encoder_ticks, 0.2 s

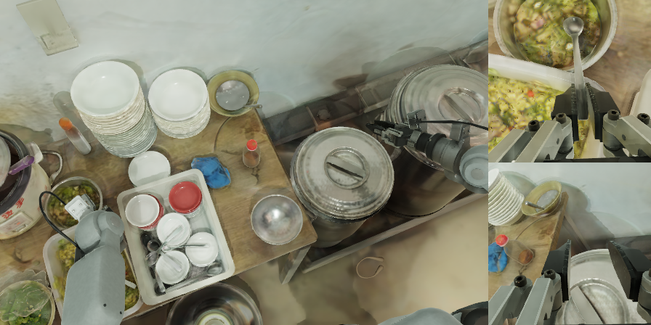R joints -148 9 118 118 117 -27 11, 530 -345 228, 81 31 -50, 12 -92 -37, 36. L joints 112 44 -57 -82 -153 27 -31, 640 434 110, 44 14 -88, 31 -95 0, 9. Camera 162 212 1280, 36 -17 -92, -42 -91 0
360,2154,3391,3386,3382,1739,2176,36,3325,2544,1397,1110,302,2361,1691,9

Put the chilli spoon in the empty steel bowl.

360,2154,3391,3386,3382,1739,2176,37,3301,2536,1383,1110,298,2385,1670,0
